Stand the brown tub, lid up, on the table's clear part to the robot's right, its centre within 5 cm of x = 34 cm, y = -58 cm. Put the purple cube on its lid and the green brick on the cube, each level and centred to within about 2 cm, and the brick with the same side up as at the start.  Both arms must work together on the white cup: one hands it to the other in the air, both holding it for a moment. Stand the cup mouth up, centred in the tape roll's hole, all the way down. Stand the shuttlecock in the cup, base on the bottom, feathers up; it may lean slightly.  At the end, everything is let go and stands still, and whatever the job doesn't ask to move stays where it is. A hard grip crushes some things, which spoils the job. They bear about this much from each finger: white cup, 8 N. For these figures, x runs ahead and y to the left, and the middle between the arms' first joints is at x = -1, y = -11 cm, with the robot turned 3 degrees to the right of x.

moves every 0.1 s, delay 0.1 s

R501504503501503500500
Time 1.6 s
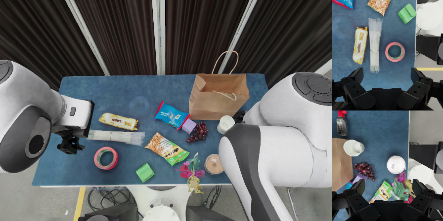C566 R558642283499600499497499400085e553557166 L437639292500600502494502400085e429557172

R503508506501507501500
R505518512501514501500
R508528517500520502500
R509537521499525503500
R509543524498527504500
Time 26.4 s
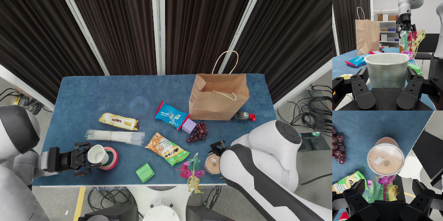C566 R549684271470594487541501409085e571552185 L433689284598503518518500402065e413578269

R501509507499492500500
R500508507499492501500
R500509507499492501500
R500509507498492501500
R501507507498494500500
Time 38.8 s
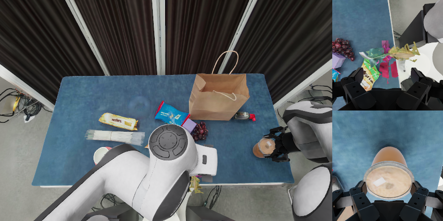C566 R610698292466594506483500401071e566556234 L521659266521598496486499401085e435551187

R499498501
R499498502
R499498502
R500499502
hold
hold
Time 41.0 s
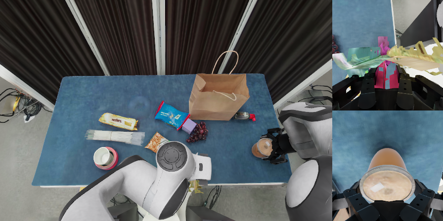C566 R608701291466594504484499401085e565556235 L523684264520598497489499401030e444549206

R479453509501503501500 L495500500501500499470
R466454512503506503500 L494500500501500499486
R455461511504508505500 L494501499
R450470506503508506500 L494500500
R446480505503508506478 L495500500
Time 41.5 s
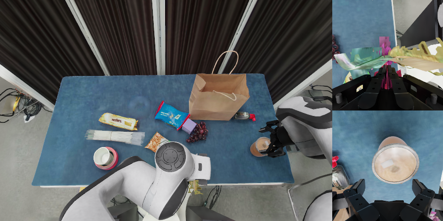C566 R600691297466594506478499402084e565553227 L522684264521598497489499401002e444550206

R445487507503509505478 L496499500
R444492509503510505480 L497498500
R454493508503509504495 L497498500
R454493508503509505500 L498498500
R453492510503510505500 L499498500
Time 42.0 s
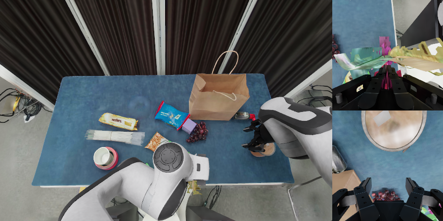C566 R584692301464593510470499405062e563551223 L521684264521598498489500401002e444549205

R448492512503511506500
R456491509503509505500
R455492509503509505500 L500493500
R454492510503509505500 L499487500
R450493511503510505500 L498482500
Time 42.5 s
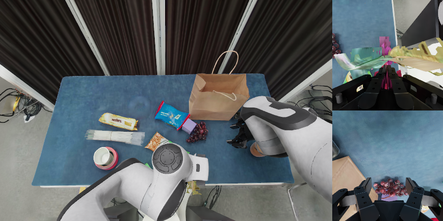C566 R570693306461591516461500408062e560551224 L521683264521598498489500401002e443550203

R459493508502508504500 L498482500
R458495509502509504500 L492475502
R457496510502510504500 L485470504499501500498
R454499512502510504500 L479464506
R462500509501507503500 L482469505
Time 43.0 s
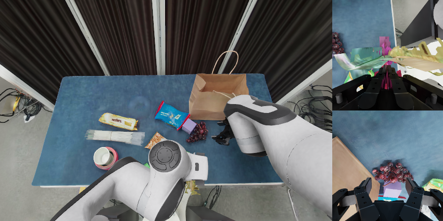C566 R554693311459588524450500413062e556552225 L518675265520598497488500401002e439550195

R463504510501507502500 L475473506500502499498
R463507514501508503500 L467479505
R460508519502509503500 L458482506500503499498
R469506518502506502500 L466486505
R475506518502504501500 L464488505
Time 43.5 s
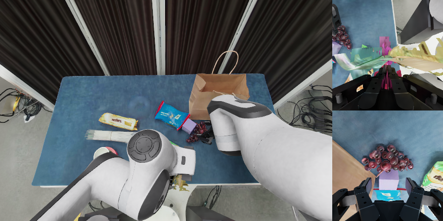C566 R540697313458586529442499419062e550553229 L506667268521598497486500401002e433552184

R481506518502504501500 L462490505499502500498
R483505518503505501500 L456490507
R487502516502504501500 L462492508
R490499514 L458492509500502501498
R493495512 L456492509501503502498
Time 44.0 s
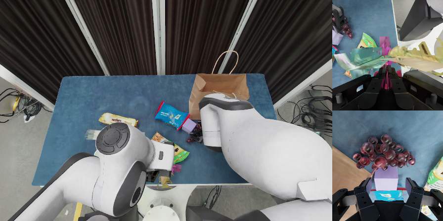C566 R535702316459586531438499422062e545556234 L494664270522597496485500401002e429555176

R495492511 L451491510501504502498
R496490510 L459492508501503502498
R495490509 L457492508500502502498e499508484
R496490509 L455492508500503502498e501508485
R496491508 L449492510500503502498
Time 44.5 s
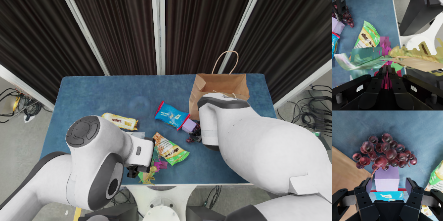C566 R534701317459586532438499422062e544556235 L480662273522597496481500402002e428558171

R497492505 L457493509500502502498
R499494502 L457492508
R500496500 L455492507500503502498
R501497499 L450492508500503502498
R500497498 L458493507500502502498
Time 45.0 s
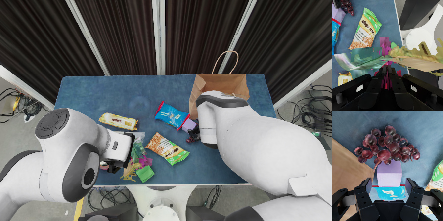C566 R534700319459585533437500422062e544556235 L465660276522597496479501402002e430559168

R500497498 L457493508499502502498
R499497498 L455493508499503502498
R499497498 L450491509499503502498
R499497498 L458491509
R499498497 L456489510
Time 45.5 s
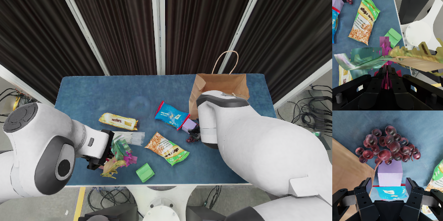C566 R534700319459585533437500422062e544556235 L450658279522597496476501403002e431560167

R499499497 L454489511499502502498
R500500496 L450489512499503502498
R500501496 L457491511498502502498
R500501496 L459495511497502502498
R500501498 L462499511497502503498
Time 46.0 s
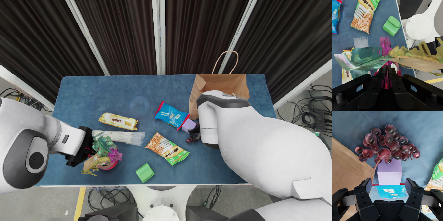C566 R534700319459585533437500422062e544556234 L437655281522597498474504403002e432559167

L464501511496502503498
L466503511495502502498
L469503510495501502498
L472503510495501502498
L475505509495501502498
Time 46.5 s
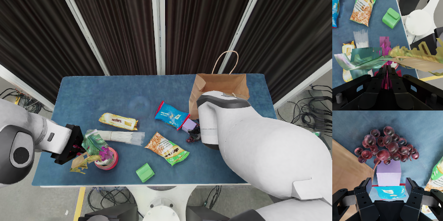C566 R534700318459585533437500422062e544556234 L430654283522597498473504404002e433558170

L477507508496501503498
L478508507496501503498
L478509508496501503498
L478509509497500503498
L479507509497500503498
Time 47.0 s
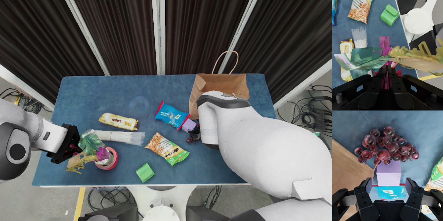C566 R534700318459585533437500422062e544556234 L427656283522597497472503404002e433557172

L481506509497500503498
L483505508497500503498
L484504508497500503498
L484504508497500503498
L484504508497500503498
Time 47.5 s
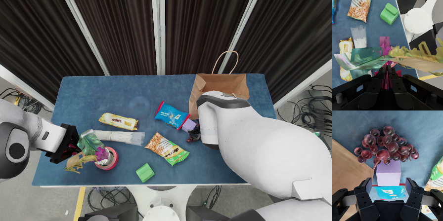C566 R534700318459585533437500422062e544556234 L425656283522598496471503404002e432556174

L487505508497500502498
L492505506
L498505503
L501504501
L503501499
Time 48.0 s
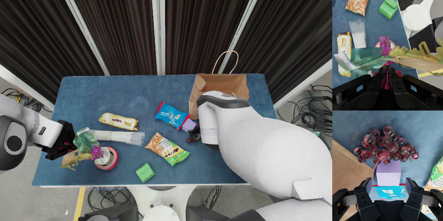C566 R534700318459585533437500422062e544556234 L421658285520598493472499404002e431554178

L503499499
L503498498
L503498498
L502498498
L501498498
